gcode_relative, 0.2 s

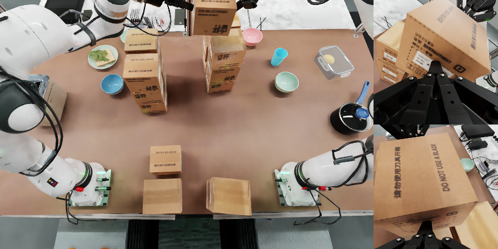R 580 -167 513, 8 68 -73, 99 -16 -4, 0. L 577 10 520, 15 -86 -48, -82 -38 43, 0. Camera -96 15 1025, 36 1 -93, 0 -100 -1

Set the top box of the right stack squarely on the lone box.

T1 G91 G1 X-23.2 Y13.0 Z2.8 A-0.4 B-0.3 C0.1 S0.0
T2 G91 G1 X-21.4 Y14.8 Z3.2 A2.0 B0.3 C-1.7 S0.0
